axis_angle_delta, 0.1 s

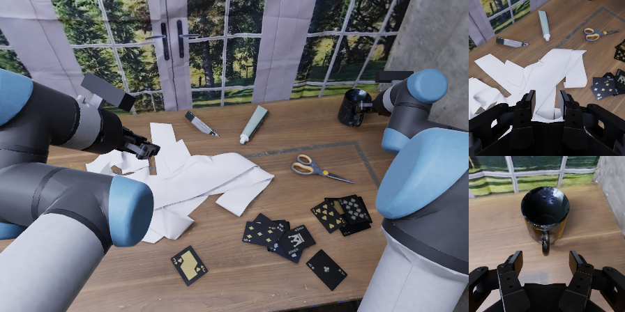R 785 -536 139, 58 -11 -81, -18 -98 1, 60. L 578 115 324, 41 -41 -82, -70 -71 0, 32. Camera 163 -4 775, 62 -10 -78, -15 -99 0

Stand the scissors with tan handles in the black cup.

right position: -0.5 0.2 0.7; rotation: 0.20 0.45 0.87 0.3; gripper: 6.0
left position: 0.0 0.0 0.0; gripper: 3.2
